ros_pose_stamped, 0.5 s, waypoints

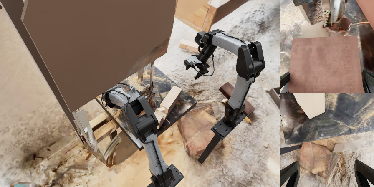R 314 -266 121, 9 43 -90, 99 -15 2, 79. L 390 105 49, -3 -61 -79, -100 7 -1, 97. Camera -105 465 1015, 45 -37 -81, -64 -77 0
right_pose: {position: {x: 0.3136, y: -0.2657, z: 0.1207}, orientation: {x: -0.737, y: -0.638, z: -0.176, w: 0.137}}
right_gripper: {position: 0.0792}
left_pose: {position: {x: 0.3905, y: 0.1049, z: 0.0494}, orientation: {x: 0.643, y: -0.694, z: 0.226, w: 0.234}}
left_gripper: {position: 0.0975}

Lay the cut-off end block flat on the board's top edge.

right_gripper: {position: 0.0802}
left_pose: {position: {x: 0.3888, y: 0.1047, z: 0.0387}, orientation: {x: 0.647, y: -0.690, z: 0.219, w: 0.240}}
left_gripper: {position: 0.0980}
